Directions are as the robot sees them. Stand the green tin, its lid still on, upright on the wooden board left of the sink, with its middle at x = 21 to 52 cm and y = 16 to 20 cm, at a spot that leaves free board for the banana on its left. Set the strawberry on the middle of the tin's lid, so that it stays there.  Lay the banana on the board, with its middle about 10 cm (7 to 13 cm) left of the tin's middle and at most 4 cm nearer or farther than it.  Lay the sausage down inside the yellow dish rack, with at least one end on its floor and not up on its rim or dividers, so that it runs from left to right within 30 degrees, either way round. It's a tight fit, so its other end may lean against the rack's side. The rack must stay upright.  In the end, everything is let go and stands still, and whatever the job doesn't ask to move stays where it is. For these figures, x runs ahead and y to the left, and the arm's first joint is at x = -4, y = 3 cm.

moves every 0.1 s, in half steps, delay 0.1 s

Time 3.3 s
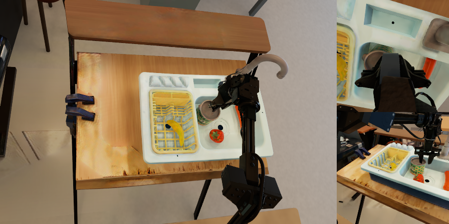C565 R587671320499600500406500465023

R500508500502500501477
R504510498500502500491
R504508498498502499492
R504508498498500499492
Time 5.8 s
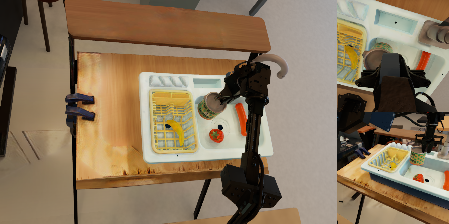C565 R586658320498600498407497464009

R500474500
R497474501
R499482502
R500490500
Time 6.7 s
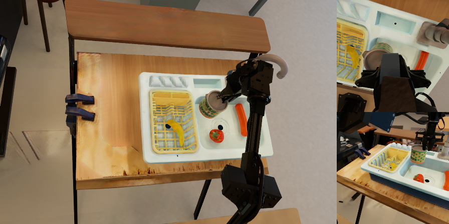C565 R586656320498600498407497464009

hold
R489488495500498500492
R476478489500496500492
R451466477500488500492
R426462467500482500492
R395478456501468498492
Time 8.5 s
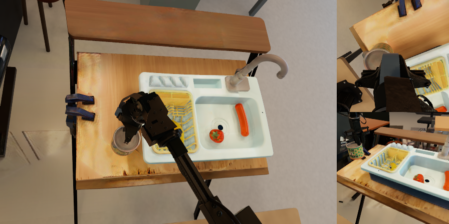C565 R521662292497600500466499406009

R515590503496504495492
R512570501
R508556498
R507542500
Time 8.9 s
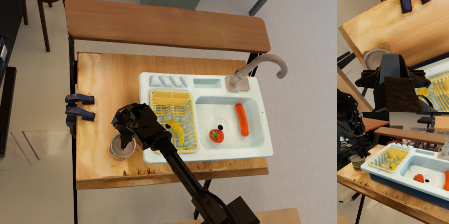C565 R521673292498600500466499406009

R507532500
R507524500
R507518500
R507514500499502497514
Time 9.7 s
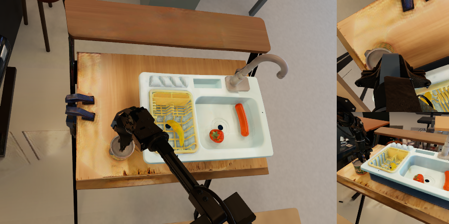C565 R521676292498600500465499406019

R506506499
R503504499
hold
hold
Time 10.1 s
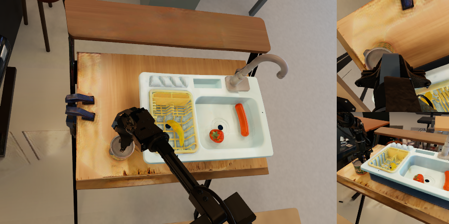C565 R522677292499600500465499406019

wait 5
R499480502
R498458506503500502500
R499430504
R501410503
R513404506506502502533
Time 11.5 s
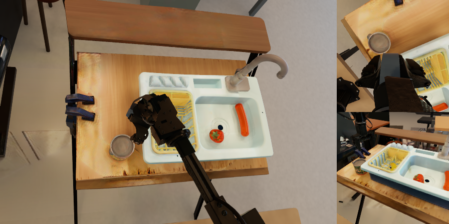C565 R538657294500600500462500408051

R636496509499516502500
R639498516501518503500
R638500520499518504500
R633502514498516503500
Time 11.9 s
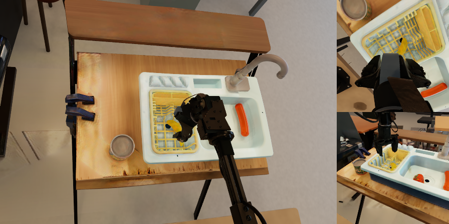C565 R562657296499600500455499411051

R628500506498516503500
R609502510501512503500
R597508514503510502500
R560528507501506503500
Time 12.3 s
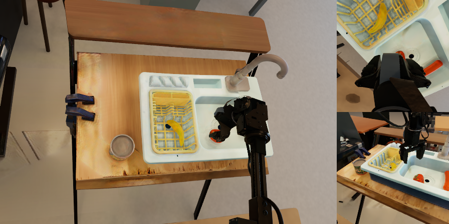C565 R585658298499600500448500414051

R533546498497506505500
R510538499
R498526499
R496512502
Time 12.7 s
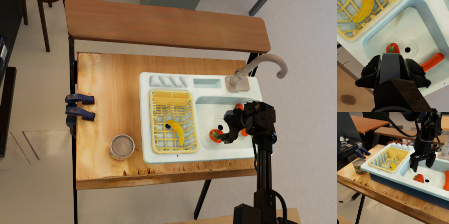C565 R590665299499600500445499416051

R494504501
R494500501
R496500502
R496500502
R494500501
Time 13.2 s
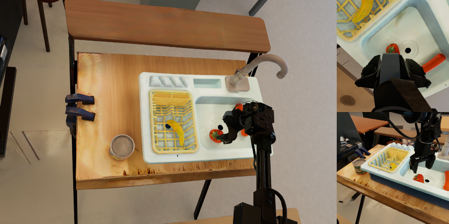C565 R589665299498600500446499416051

hold
hold
hold
R493514503500498500500
R489528502500496500500
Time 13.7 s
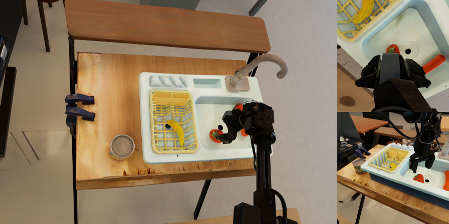C565 R589666299498600501446499416051

R490548501
R494560498
R495552497
R495540497
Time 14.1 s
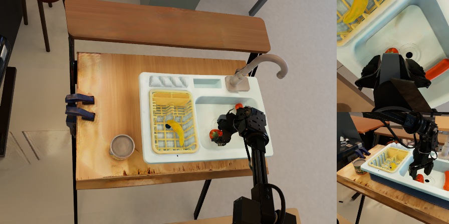C565 R589676299498600500446499416051

R496524499
R496520499
R496512499498498499460
R496506499500498500460
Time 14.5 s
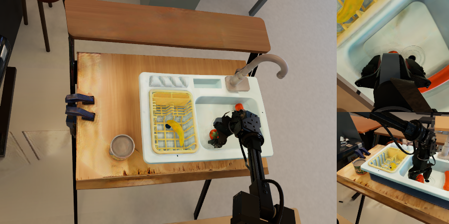C565 R589680299498600500446499416037

R497502501500498500464
R497502501500500500466
R496502499500500500467
R496502499500500500467
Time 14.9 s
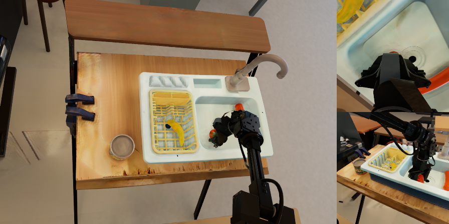C565 R589680299498600500446499416034

R498482503
R497464505503498499490
R498440506
R498426503
R507420504
R516428498503502495490
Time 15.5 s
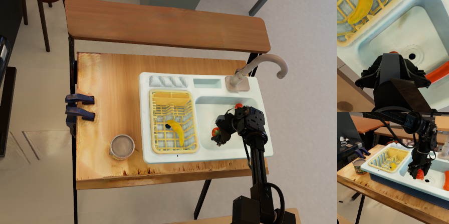C565 R588670298497600498447497415034

R514448497
R509462501
R506478502
R504486501
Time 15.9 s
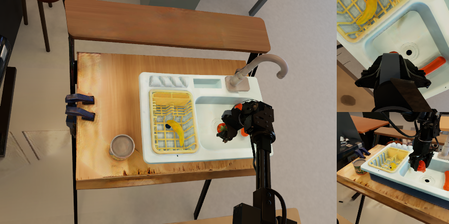C565 R588664299497600499447498415034

R506488499
R506490499
R506490499
R506490499
R506494499
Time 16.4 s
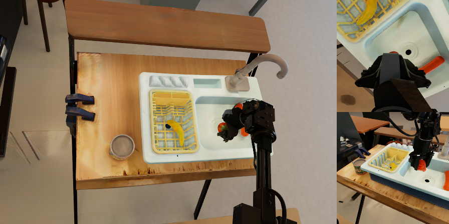C565 R588663299497600499448498415034

R503496499
hold
hold
hold
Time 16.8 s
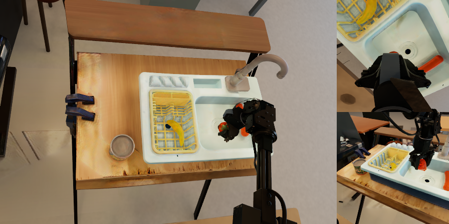C565 R588662299498600499447498415034

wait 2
R488492499
R474482499
R445476492
R420476483499498502490
R388484481502496501490
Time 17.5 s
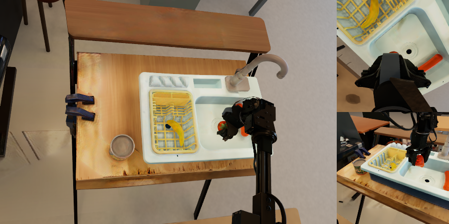C565 R581657298498600501445500417034

R369500477
R358502475502494501490
R356502474502496501490
R355506476
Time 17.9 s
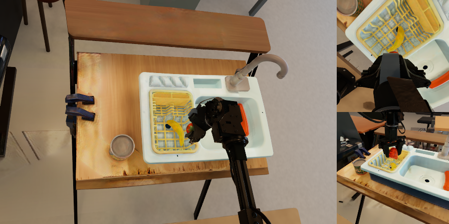C565 R552656292497600499441498419034

R353510479500494500490
R362510476498494499490
R375508472498494499490
R398528476498494499490
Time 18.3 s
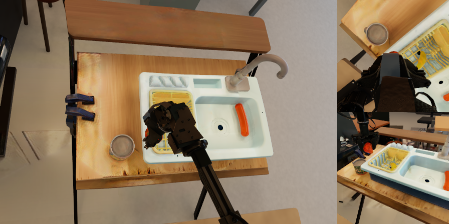C565 R530656288497600500441499419034

R418548479498494499490
R453566488
R478574493
R494564494
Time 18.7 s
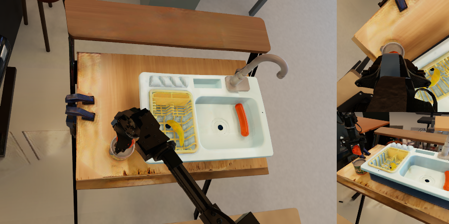C565 R519665286497600501443499418034

R498552492
R499536494
R499530494
R498522496
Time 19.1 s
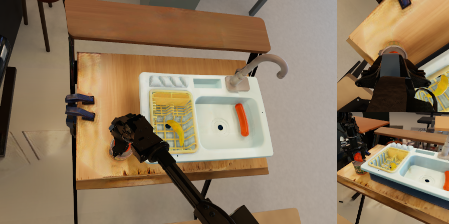C565 R519672286497600500443499418034

R501518496
R499512497500500500519
R499512497498500499519
R498510496500500500515
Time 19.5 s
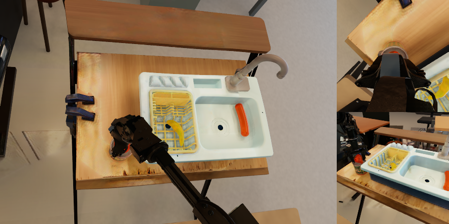C565 R519672286498600500443499418050

R498510496
R499508497
R499508497
R499506497
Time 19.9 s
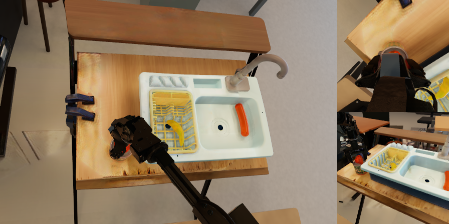C565 R519673286497600500443499418051

R499504497
hold
hold
hold
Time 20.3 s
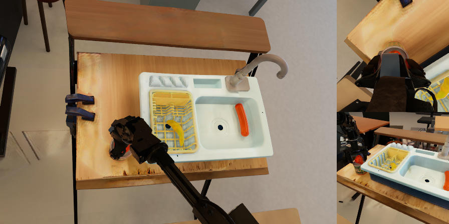C565 R519673286498600500443499418051

hold
R496476502
R497454505503500502500
R502426504504502501500
R504406505506504499500
R536414522512512496488
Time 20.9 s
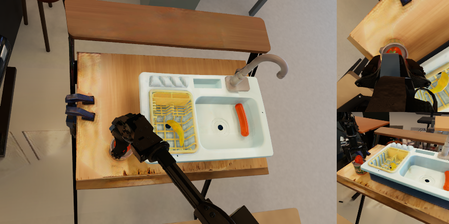C565 R520662286500600501441501419049

R570438535516518491488
R604470546516520487493
R628490557518522483500
R623504550513520484500
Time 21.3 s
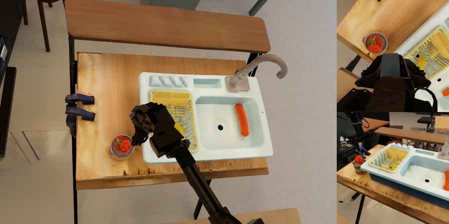C565 R539657295511599512433516428040

R609512542509518487500
R582518533506512492500
R561524524503508495500
R537524513502504497500
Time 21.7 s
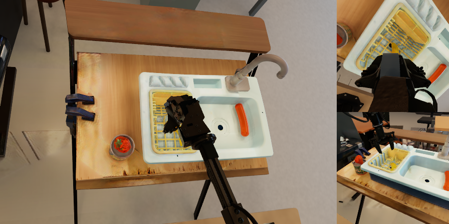C565 R553659301517597517429524434040

R519524503
R509512501
R506502502
R506500502
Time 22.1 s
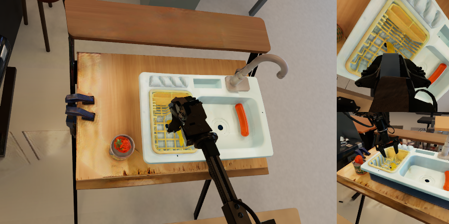C565 R555662302518597517428524435040

R504500501
R504498501
R504498501
hold
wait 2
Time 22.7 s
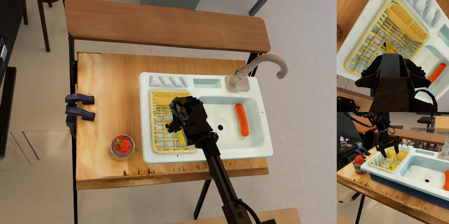C565 R555662302518597517428524435040

hold
R502510501501502498500
R503520502503506499500
R504538501
R506554502
R507556500
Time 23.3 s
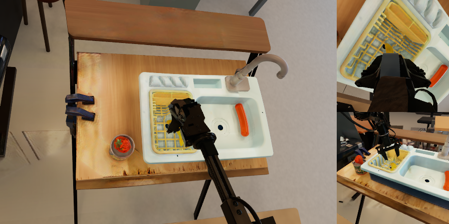C565 R556668303518597519428526436040

R507550500
R504538501
R503530499
R504522498
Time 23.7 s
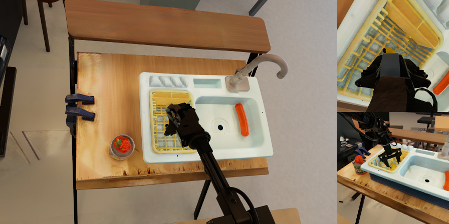C565 R557676304519597518428526436040

R504518498
R503512499498500499485
R501510498498502499485
R500506500500502500468
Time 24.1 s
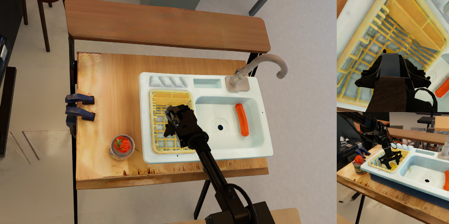C565 R557678304519597517428526435026

R500502500500502500475
R499502497500500500480
R498502499500500500481
R500502500499502502481
R502482501502502501490
R501464503504504501490
R490446501503500502490
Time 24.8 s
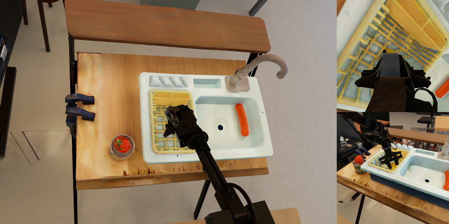C565 R558677303520597516428525436020

R482440495501494503490
R483434501503494502490
R488440499
R488454499
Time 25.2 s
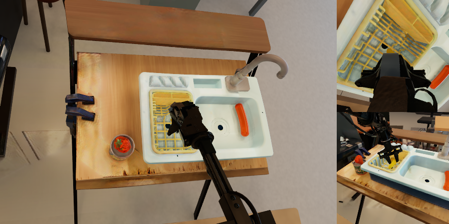C565 R558668303520597516428526436020

R488468499
R491480499
R493488500
R493490500
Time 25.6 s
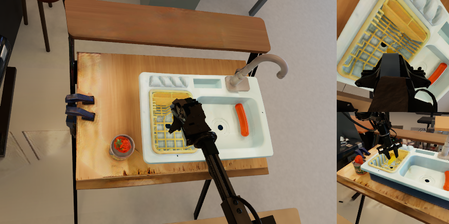C565 R557665303520596517428526436020

R493492500
R493492500
R493490500
R496494499
R497496501
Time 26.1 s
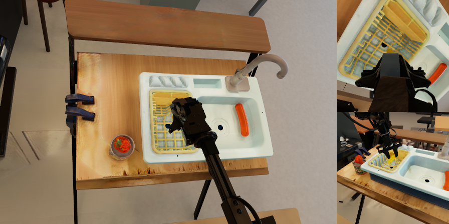C565 R557664303519597517428526435020

R497498501
R498500499
R498500499
hold
R491492496499502502490
R482482495499506502490
R450466488502508501490
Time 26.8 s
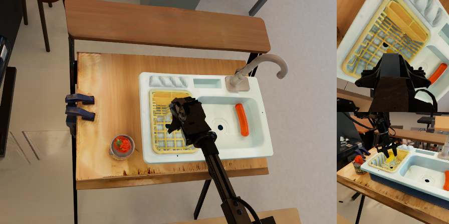C565 R554662302519597515426524437020

R423458482502510504490
R388478473498512503490
R365502468495518504490
R351508463495520504490
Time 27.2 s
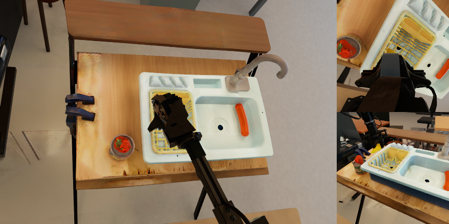C565 R535655297517597514418522447020

R352512462492522504490
R360510464494520506490
R369512466495518504490
R394534475498512503490
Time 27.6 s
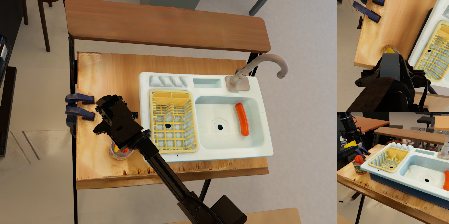C565 R508656291515599507409516462020

R417558481499508504490
R457588488497506501490
R486606493
R507602500498506496490
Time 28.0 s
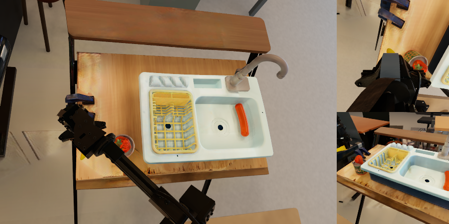C565 R496669288512599507408514464020

R517596504496508495490
R513574506
R509558501
R509542504
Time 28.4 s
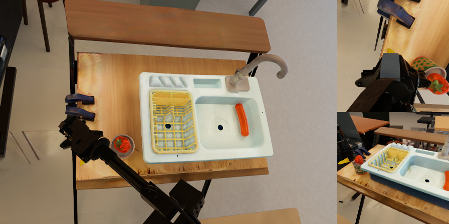C565 R496683287513599505407514465020

R511534505502502497490
R510524507
R509516504
R508512503501502498518
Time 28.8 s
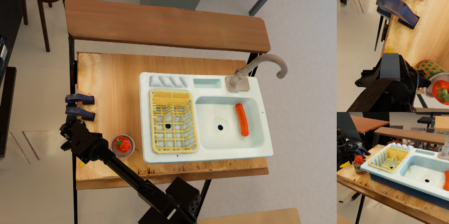C565 R496687287513599505407514465020

R508510506501502498518
R507508504501502498514
R507508504
R507508504
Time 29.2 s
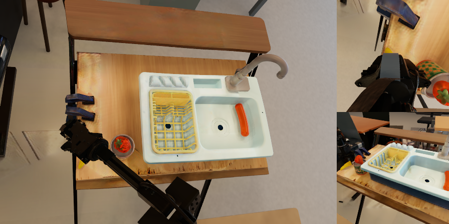C565 R496687287513599505407514465037

R507506504
R506504502
hold
hold
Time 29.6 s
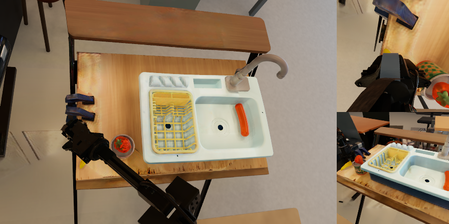C565 R497688288514599505407515466037

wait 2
R498478503502502501500
R497452505
R492422497501498503500
R484398492501494506500
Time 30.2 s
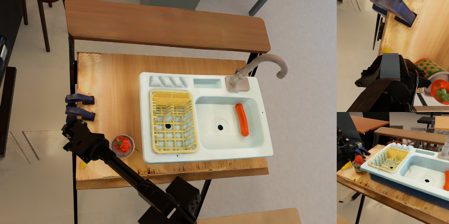C565 R498681287516599504407517467037

R486380493501494506500
R493374496
R526400508503502499500
R559428516503504495500
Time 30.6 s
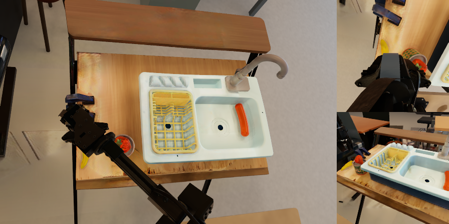C565 R499662288516599505407516467037

R599460525502504494500
R627482537504506493500
R644492536504510491500
R645492534504510491500
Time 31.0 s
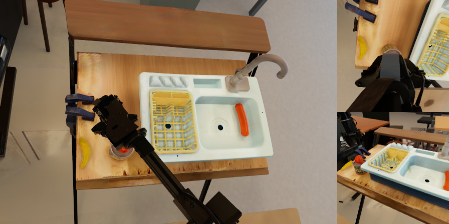C565 R521658294522597506408523469037

R647492536505510489500
R648494534506512487500
R649494532506514484500
R648494531506514484500
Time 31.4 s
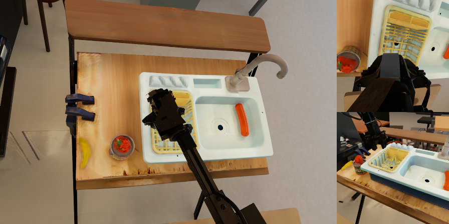C565 R554657302533594508409534477037

R647498536504512486500
R646504537503512488500
R644502536502510489500
R642500532501508491500
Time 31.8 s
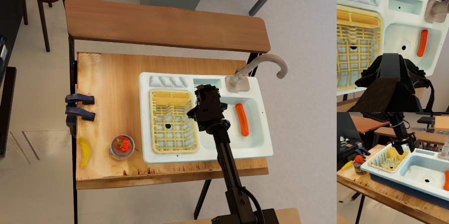C565 R582657309541591509411542483037

R627500529503508492500
R613502525502508494500
R583518519
R560528514502502497500
